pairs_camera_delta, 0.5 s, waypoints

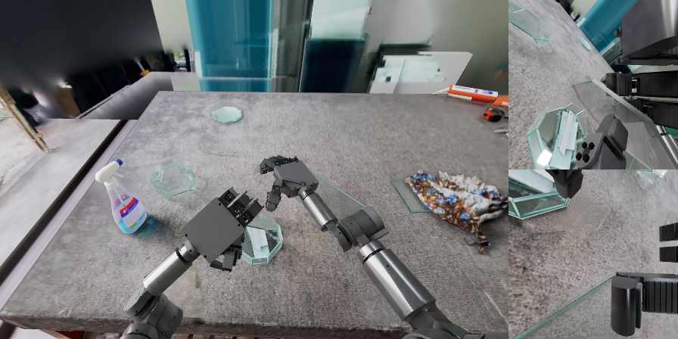R 64 70 805, -36 61 71, -15 71 -68, 122, tips -60 -29 152, -101 -167 146, -77 -188 143, -6 -90 65. L -27 122 621, 23 18 96, 37 -92 9, 0, tips -59 100 108, -55 109 108, -23 105 98, -11 105 32. Base. Camera 696, -1 -72 -69

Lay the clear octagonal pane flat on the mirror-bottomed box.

R: position x=+0 y=+0 z=+0 rotation rx=+0.1 ry=-0.1 rz=+0.0 grip=+2 thumb thumb_x=+0 thumb_y=+0 thumb_z=+0 middle middle_x=+1 middle_y=+1 middle_z=+0 ring ring_x=+0 ring_y=+0 ring_z=+0 | L: position x=+1 y=-6 z=+7 rotation rx=+0.2 ry=-0.7 rz=-0.3 thumb thumb_x=+0 thumb_y=+0 thumb_z=+1 index index_x=+0 index_y=+1 index_z=+1 middle middle_x=+0 middle_y=-1 middle_z=-1 ring ring_x=+0 ring_y=+0 ring_z=+0 | base forward=+0 left=+0 turn_left=+0.0
